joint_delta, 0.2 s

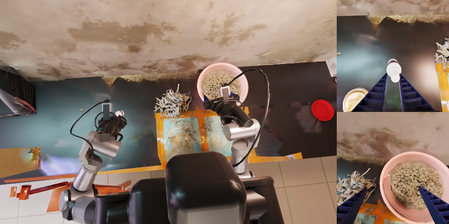R joints -10 -8 -7 -137 -14 86 -93, 437 -227 215, 80 11 -59, 14 -99 1, 103. L joints -7 43 -2 -138 29 91 58, 382 275 179, 61 -1 -79, -3 -100 -1, 24. Camera 141 39 1121, 24 -3 -97, -10 -99 0

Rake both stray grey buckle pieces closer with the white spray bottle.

L459497432477534509545476
